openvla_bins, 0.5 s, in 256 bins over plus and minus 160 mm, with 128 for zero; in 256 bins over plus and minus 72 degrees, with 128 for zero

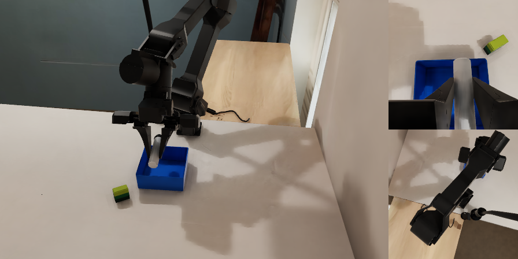R -85 52 806, -5 100 6, -99 -5 9, 17. Camera 581, 0 -82 -57

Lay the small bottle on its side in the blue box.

128 154 146 128 127 127 0
